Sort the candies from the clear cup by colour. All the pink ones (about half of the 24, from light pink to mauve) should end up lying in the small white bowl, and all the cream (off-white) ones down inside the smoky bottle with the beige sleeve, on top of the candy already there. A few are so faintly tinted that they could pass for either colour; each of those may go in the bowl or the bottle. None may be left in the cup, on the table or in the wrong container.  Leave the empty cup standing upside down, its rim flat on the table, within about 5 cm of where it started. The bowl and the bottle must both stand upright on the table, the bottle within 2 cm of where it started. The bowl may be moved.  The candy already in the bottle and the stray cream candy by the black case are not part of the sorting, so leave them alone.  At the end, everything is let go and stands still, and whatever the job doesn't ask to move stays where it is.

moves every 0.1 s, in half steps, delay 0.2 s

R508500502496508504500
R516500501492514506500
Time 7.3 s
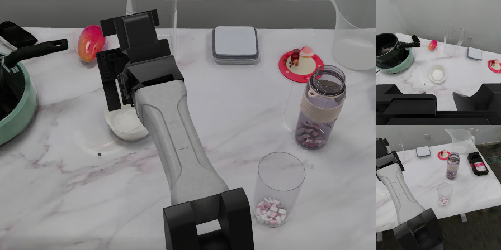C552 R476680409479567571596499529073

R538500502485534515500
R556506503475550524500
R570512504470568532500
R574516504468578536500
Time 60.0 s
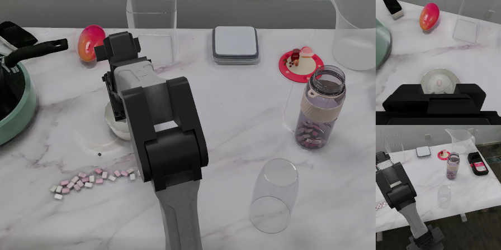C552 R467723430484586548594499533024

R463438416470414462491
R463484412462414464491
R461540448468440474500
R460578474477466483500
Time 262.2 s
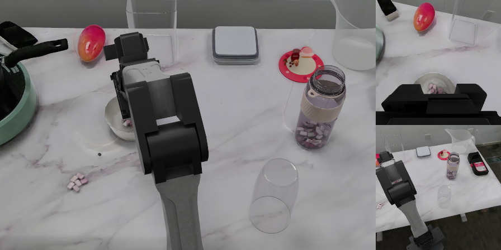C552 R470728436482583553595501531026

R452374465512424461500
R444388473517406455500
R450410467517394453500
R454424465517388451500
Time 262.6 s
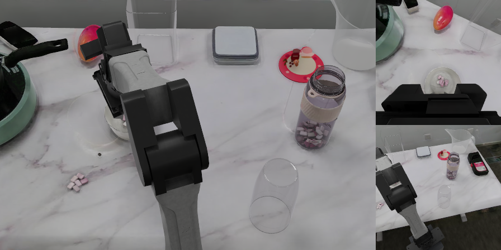C552 R464717428480587545585493553026

R456428465517384453500
R454426469519380457500
R450426471520378463500
R450428471518378465500
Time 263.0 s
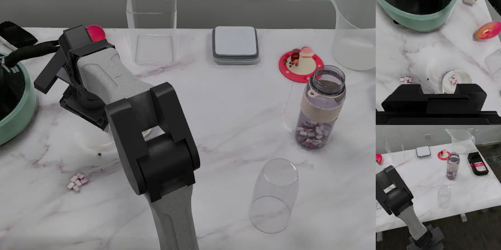C552 R456714416480594528539481590026

R446434467516378469500
R442440463514376473500
R437462458509378475500
R433482450505380476500
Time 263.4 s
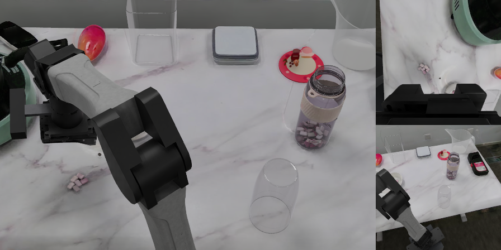C552 R449712405486598514476483596026

R440514462501414482500
R454546473497448484500
R479558487495476486500
R494556492495490488500
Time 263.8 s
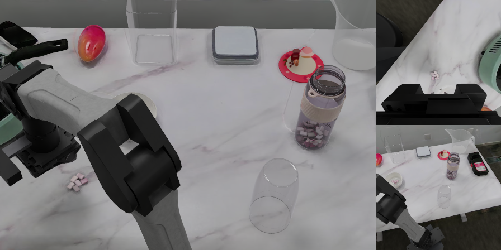C552 R440714395492600504429491570026

R500534494500496492500
R496522496
R496514496
R500512496502500496500
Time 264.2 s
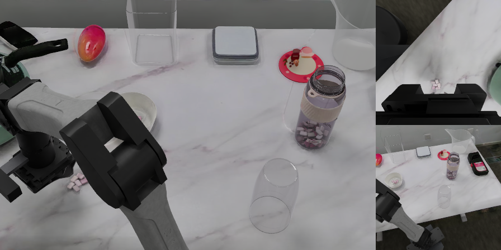C552 R438723392497600500425498566026

R502506500
hold
hold
R502496502
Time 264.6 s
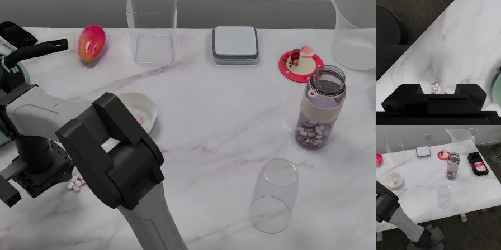C552 R437725391498600499424499565026

R502496504
R502496502
R502496502
R502496502
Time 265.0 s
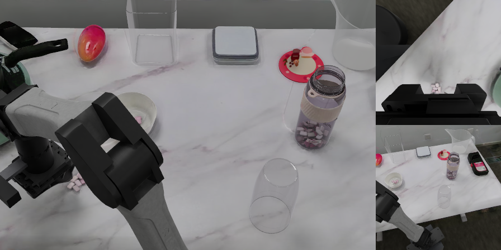C552 R437725391498600499424499565026

R502496502
R502496502
R500496502
R500496502
R500496502
R502502500500522500500
R502508500500544500500
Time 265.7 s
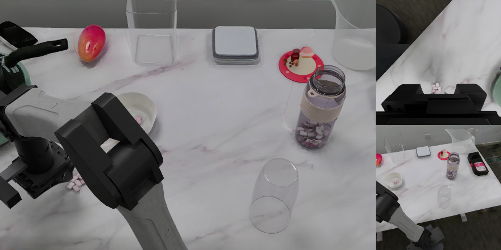C552 R437725392499600500424499565026

R500524496498542498500
R494534494498530498500
R490530495500516500500
R492526492498510500500
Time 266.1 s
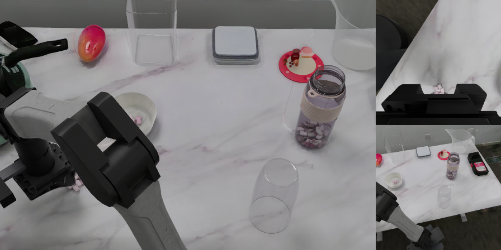C552 R438729391501600499435502576026

R498524494498506498500
R500522496498504496500
R500516498
R500508498
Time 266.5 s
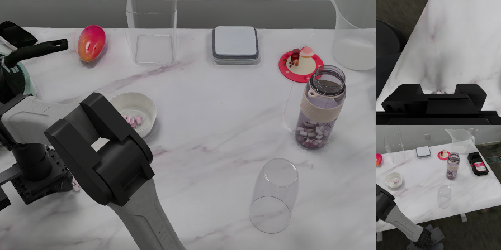C552 R437732390501600499439501579026

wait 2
R508502508498504500500
R517502517498508500500
R515502515500506500500
R513502513
R511502509
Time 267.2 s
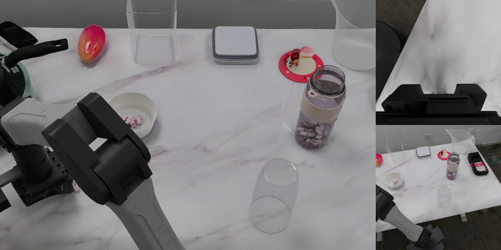C552 R437734390502600498440502580026

R511502509
R509502510
R509500510
R509500510
R509502510
R509500510
R509502510
R509502510
R509500510
R509502510
R509500510
R509500510
R508508508
R506516506
R506516506
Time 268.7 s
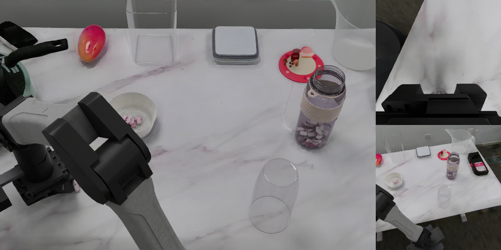C552 R437734390502600499440502580026

R508510504
R510508503498502498474
R508506504498502498474
R508506506498502498488
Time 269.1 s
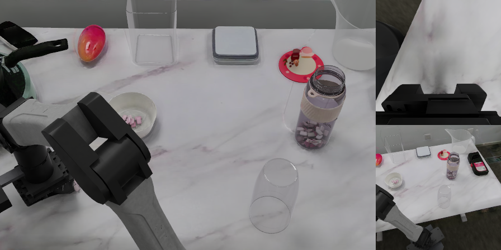C552 R437735390501600499441502581019

R509500510498502500494
R508500508498502500494
R506500506498502500494
R506500506
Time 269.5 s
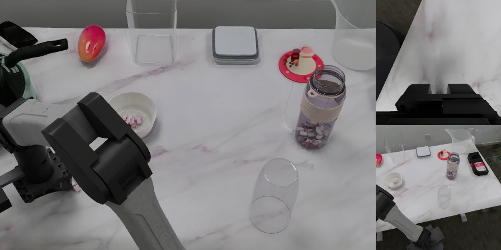C552 R437735390501600499441502581007

R506502506
R506500506
R506500506
R506502506
R506500506
R506500506
R506500506
R506500506
R501472512504502506494
R493444516511502513494
R490398529511504515494
R486354537511508515494
R492322563515522521494
R503312578522532525494
R541324584522550527494
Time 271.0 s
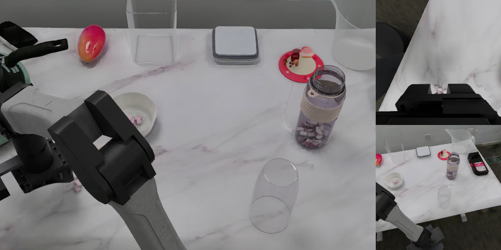C552 R438724392503600498443503582007

R565340586524562527494
R593360587524574527494
R607374584524582527494
R621390577526588529494
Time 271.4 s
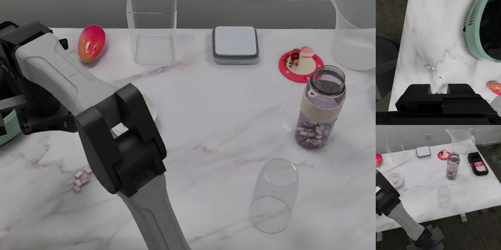C552 R446700406495600506467492594007

R629402572526590529494
R638414562526592527494
R644414555528592526494
R649424543528592526494
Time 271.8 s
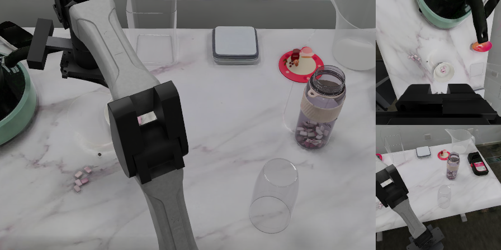C552 R467687421490597520515481597007

R650426537530594526494
R654428527534592526494
R655426519536592526494
R656428503535590524494
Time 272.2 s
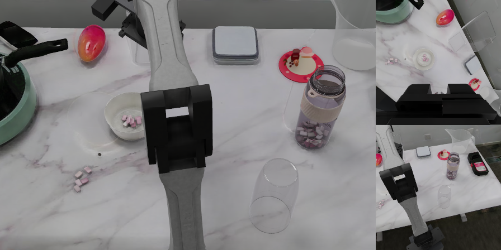C552 R493681430495594534562476575007

R656426495537590522494
R655426483541588522494
R657428475541588520494
R656436457541588520494
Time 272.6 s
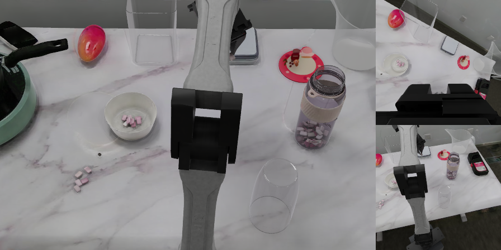C552 R522677434506589546592477532007

R651450449537586520494
R645470443535584522494
R641484443535584522494
R592514468525564523494
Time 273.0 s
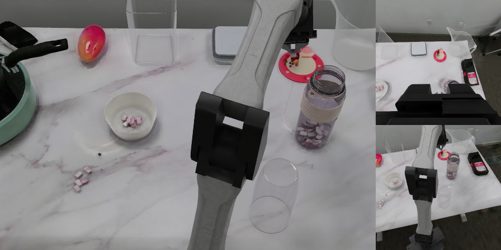C552 R552671429524580555597484481007

R546534495515544521494
R503532514509522517494
R489532521505512514494
R489528517501506510494
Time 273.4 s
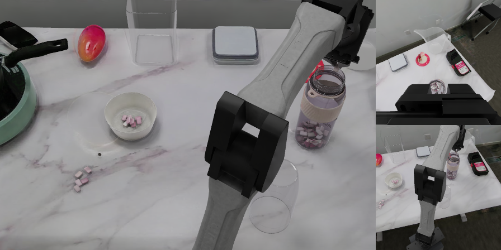C552 R570674424536577553585496448007

R489522515500502508494
R489512513500500504520
R489506511502498502520
R489504509502498502517
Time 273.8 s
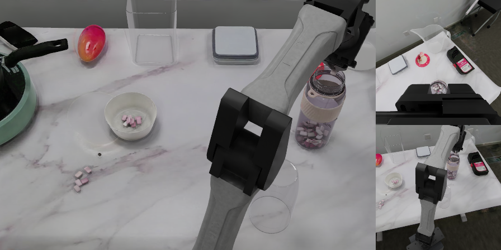C552 R570678426535578552583500444008

R488504507
R488500507
R488500507
R488498507
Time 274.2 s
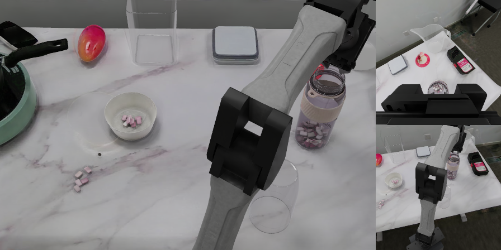C552 R570679426535578552583500444026

R488500507
R488498507
R488498507
R488498507
R488498507
R488498507
R489496509
R489496509
R484460499510496495500
R477422491517496491500
R430418506505470484500
R385416523493442478500
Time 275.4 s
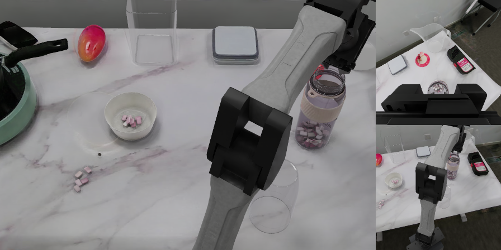C552 R570679426535578552583500444026

R344434541482412469500
R337454550482396463500
R338488536476390461500
R343494525476386459500
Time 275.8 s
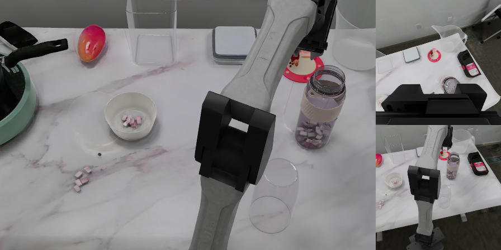C552 R551673430525580554595491470026

R345500513478384459500
R344506503478384459500
R345514491480382461500
R347514483484382463500
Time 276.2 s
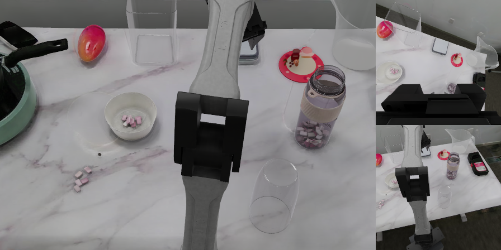C552 R522675434507586550592475530026

R350514473488380463500
R352508463490380465500
R353510453494378468500
R356516445496378470500
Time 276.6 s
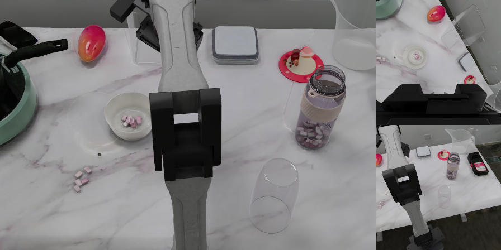C552 R495684431495593537552471580026

R360526434496378472500
R362530430496378474500
R369540418497378476500
R374548409497380480500
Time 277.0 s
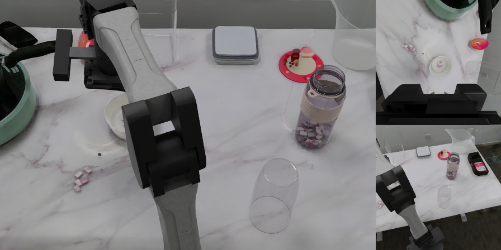C552 R471692419491597523490476597026

R390562400495388482500
R400572400493398484500
R429574422491430487500
R451572445489458491500
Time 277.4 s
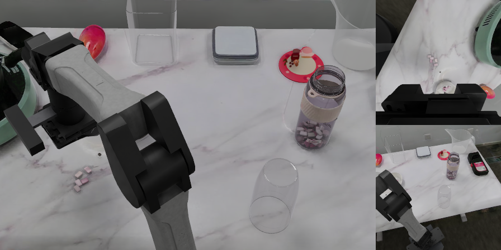C552 R451706403493599510434488575026

R472560472492482494500
R483556479492492494500
R487542481494496496500
R485530483
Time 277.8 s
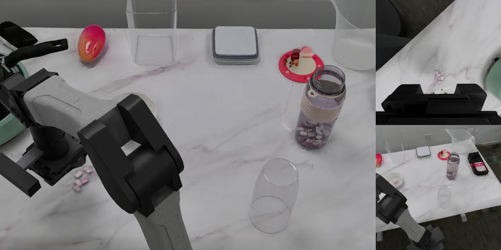C552 R445718395498600504419496559026

R487522485
R491518487496500500500
R491512489
R491508490
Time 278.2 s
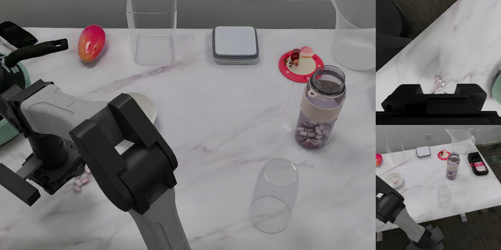C552 R444723393500600502419498558026

R491504490
R492502492
R492502492
R489502491
R490502493
R492502492
R492502492
R490502493
R490502493
R490502493
R490502493
R485496487498524504506
R479492481498552506506
R481502481498552506500
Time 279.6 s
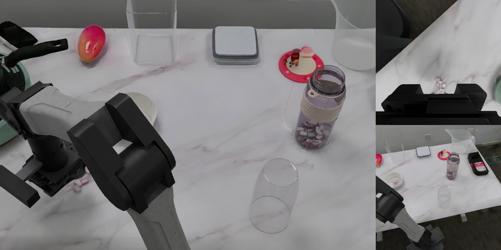C552 R444724393500600501420500559027

R483510485498542504500
R485524487498528502500
R485536489498518500500
R487534489498510500500
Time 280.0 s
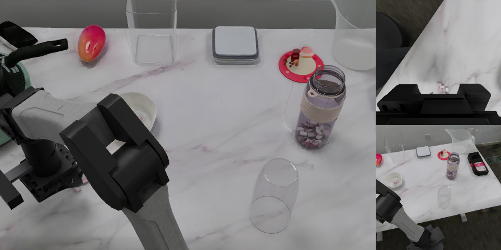C552 R442726389501600500434501575032

R495534484496506498500
R499526488496504498500
R500520492
R498512496
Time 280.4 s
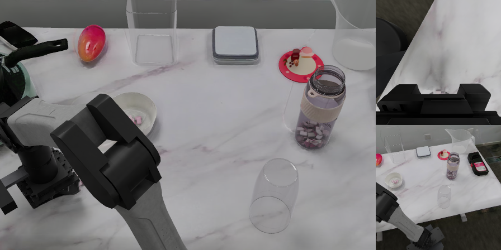C552 R440732388501600499438501579032

R498506496
R500504496
R498502496
R498502496
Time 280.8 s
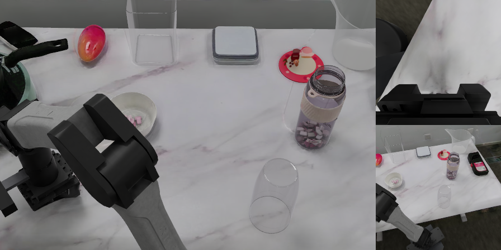C552 R440734388501600498439502579032

R498502496
R498504496
R498502496
R500502496
R500502496
R500502496
R500502496
R500502496
R508502504498504500500
R517500513500508500500
R515500513500508500500
R513500511
R511500511
R511500509
R511500509
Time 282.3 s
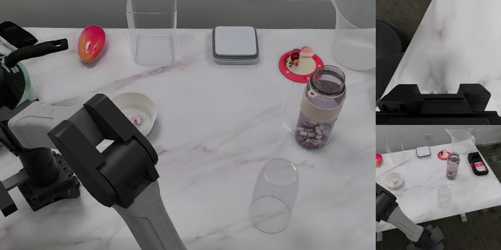C552 R440734388501600498440502580032

R511500509
R509500511
R509500511
R507500510
R504500506
R504500506
R504500506
